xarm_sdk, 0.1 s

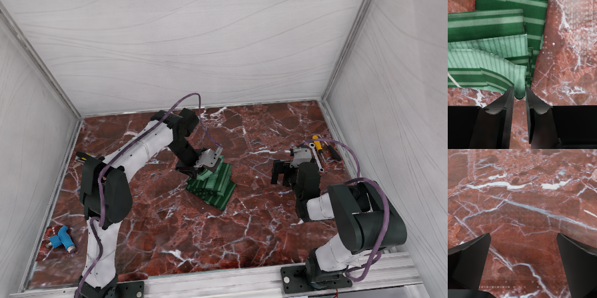R 362 -293 47, 93 2 -38, 1 -100 -5, 89. L 338 35 101, -26 -43 -86, -89 45 5, 12. Camera -89 -33 854, 57 -4 -82, -9 -100 -1
right.set_servo_cartesian([362.0, -292.9, 47.2, -172.6, -67.6, -6.4])
right.set_gripper_position(850)
left.set_servo_cartesian([338.2, 35.2, 101.0, 177.0, -30.2, -115.5])
left.set_gripper_position(116)

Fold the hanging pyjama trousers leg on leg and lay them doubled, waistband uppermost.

right.set_servo_cartesian([362.2, -292.9, 47.5, -172.6, -67.6, -6.4])
left.set_servo_cartesian([356.1, 40.9, 168.5, 184.0, -33.4, -109.2])
left.set_gripper_position(0)
